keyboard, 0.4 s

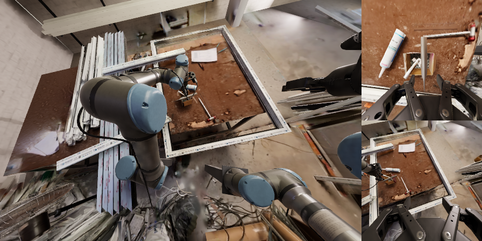R 401 337 240, 7 87 48, 99 -1 -12, 87. L -28 726 533, 1 100 0, 34 -1 -94, 65. Camera 904, -7 93 36, 100 8 0

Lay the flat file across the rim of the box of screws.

L> a25 r47 s8 z23
